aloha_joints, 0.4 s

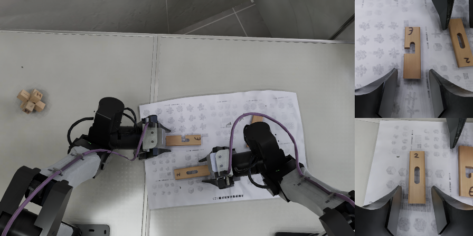R joints 34 98 29 23 -58 -41, 180 -26 26, -18 91 -38, 98 19 -1, 47. L joints -21 100 31 23 58 40, 255 74 26, 6 -92 -38, -100 -7 1, 48. Camera 146 42 1028, 17 1 -99, 4 -100 0
[-0.363, 1.739, 0.549, 0.405, 1.007, 0.689, 0.55, 0.600, 1.709, 0.509, 0.399, -1.014, -0.712, 0.54]

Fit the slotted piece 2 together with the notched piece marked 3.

[-0.363, 1.746, 0.545, 0.409, 1.004, 0.689, 0.55, 0.600, 1.720, 0.514, 0.394, -1.012, -0.712, 0.55]
